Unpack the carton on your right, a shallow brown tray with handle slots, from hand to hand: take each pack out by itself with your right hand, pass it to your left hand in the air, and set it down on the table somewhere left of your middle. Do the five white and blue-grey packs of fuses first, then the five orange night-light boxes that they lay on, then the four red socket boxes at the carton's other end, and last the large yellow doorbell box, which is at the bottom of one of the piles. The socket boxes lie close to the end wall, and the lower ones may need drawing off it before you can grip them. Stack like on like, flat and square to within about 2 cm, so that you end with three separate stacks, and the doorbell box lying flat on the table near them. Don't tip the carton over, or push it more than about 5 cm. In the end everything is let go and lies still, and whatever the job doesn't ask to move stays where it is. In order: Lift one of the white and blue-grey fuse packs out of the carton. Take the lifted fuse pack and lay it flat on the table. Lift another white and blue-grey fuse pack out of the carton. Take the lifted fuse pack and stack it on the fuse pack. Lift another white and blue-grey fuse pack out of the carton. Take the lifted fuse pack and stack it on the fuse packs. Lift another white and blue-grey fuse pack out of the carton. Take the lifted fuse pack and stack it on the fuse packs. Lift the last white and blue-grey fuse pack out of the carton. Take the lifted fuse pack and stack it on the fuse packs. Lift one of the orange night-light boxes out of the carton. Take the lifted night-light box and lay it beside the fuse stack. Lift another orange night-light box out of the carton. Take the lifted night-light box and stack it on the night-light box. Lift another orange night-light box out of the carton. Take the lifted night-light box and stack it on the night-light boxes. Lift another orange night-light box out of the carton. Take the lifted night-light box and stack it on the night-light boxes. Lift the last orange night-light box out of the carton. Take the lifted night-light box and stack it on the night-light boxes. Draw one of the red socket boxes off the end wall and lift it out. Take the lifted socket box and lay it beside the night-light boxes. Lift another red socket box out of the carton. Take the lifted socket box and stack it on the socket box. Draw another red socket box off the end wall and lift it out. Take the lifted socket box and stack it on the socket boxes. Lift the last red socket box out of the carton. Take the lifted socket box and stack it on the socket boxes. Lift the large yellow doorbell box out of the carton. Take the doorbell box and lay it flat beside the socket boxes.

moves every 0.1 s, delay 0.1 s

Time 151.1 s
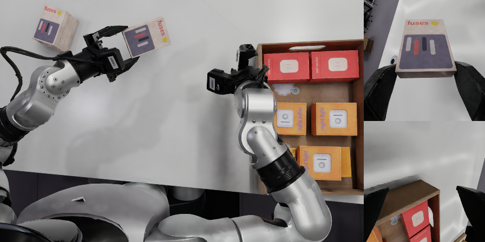C582 R511667289496586552511449585077e532628220 L453659300556558559523558421057e393637248

R550492456489498500500 L432492515491470477490
R552490454489498499500 L429494515491470477490
R555488451487499497500 L429498514490470477490
R556488447485498495500 L427503514490470477490
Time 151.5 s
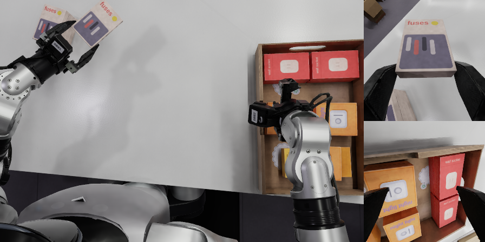C582 R530668270497593535509465593077e533620206 L431657305546553572563537432057e387642237

R556491444483499495500 L430514512490471478490
R556496441482499495500 L435522510490472479490
R546501449485500496500 L452521507492479484490
R537505457488500497500e500482500 L464518504494485488490
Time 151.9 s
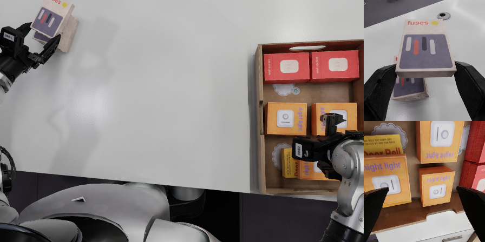C582 R548666251502599516506483598077e533617200 L409661310532552579589512456057e386645232

R522505473492500499500e501481501 L482511501497493494490
R511503485496500501500 L493508499498497496490
R502502495 L501504498
R500502495 L503504498
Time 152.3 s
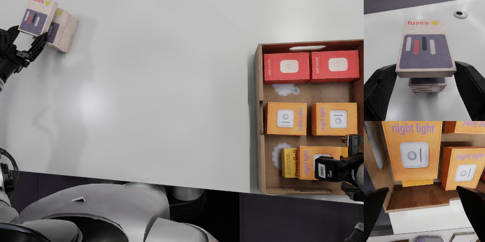C582 R557667242505600508505492600077e533613200 L402664311527553581594504466057e387646231

R500502496 L503503498
R500502496 L503503498
R499502496 L503503498
R499501497 L502502499
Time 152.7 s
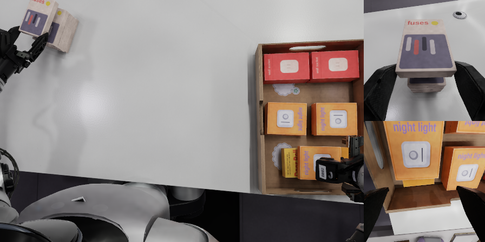C582 R557668242505600508505492600077e533613200 L403664311528553580594503466057e387646231

R499501498
hold
hold
hold
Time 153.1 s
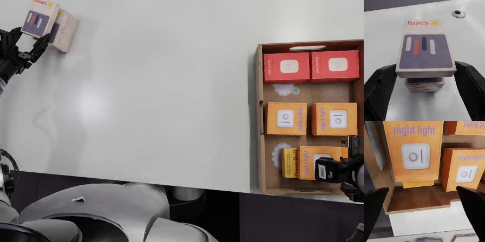C582 R556668242504600508505492600077e533613200 L403665310528553580594503465057e387646231

hold
hold
R501501499498500498500 L500501500
R501503499497501496500 L500502500
R503509497493501492500 L500505500500500499490
